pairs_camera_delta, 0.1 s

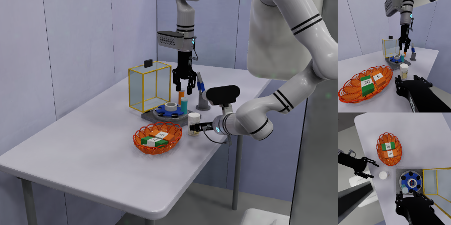R 51 -81 1414, -1 92 39, -74 -26 61, 43. L 102 43 1285, -32 6 95, 94 -13 32, 56. Camera 592, 1 -92 -39

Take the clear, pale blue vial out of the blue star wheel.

R: position x=+1 y=+17 z=+7 rotation rx=+0.1 ry=+0.1 rz=+0.0 grip=+1 | L: position x=+0 y=+0 z=+0 rotation rx=+0.1 ry=+0.0 rz=-0.1 grip=-1
